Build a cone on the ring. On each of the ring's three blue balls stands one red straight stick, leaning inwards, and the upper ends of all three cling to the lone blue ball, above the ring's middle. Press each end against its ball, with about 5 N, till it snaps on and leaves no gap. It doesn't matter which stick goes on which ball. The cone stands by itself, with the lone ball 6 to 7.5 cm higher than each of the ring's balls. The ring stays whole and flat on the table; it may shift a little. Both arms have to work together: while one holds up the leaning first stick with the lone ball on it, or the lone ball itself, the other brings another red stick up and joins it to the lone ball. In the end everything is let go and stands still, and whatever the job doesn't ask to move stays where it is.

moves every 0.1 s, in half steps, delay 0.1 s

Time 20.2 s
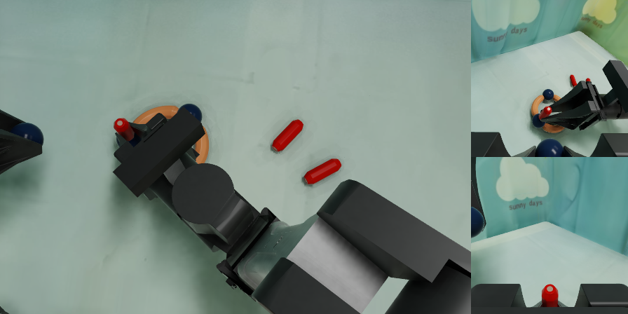C574 R463650303431513571571499570014 L446628294578547541558468426031

R505514496501500502490
R507522494499500498490
R507522494
R507522494
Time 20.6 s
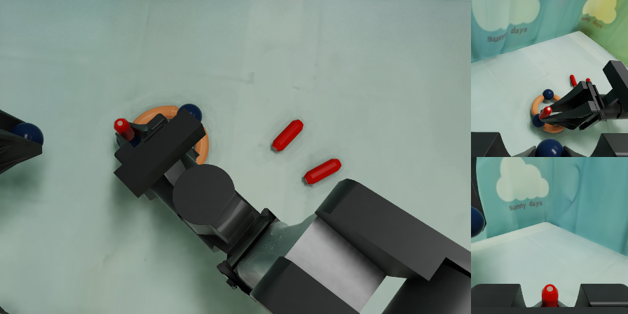C574 R463650303431513571572499570014 L446628294578547541558468426031

R507522494
R507522494
R507522494
R507522496
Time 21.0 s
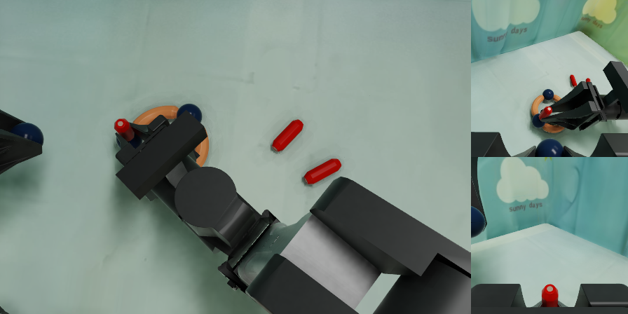C574 R463650303431511571572500570014 L446628294578547541558468426031

R505520496494500493490
R503518497493500491490
R502512499494500493490
R499502502495500495490
R499502502495500495490
R499502502496500495490
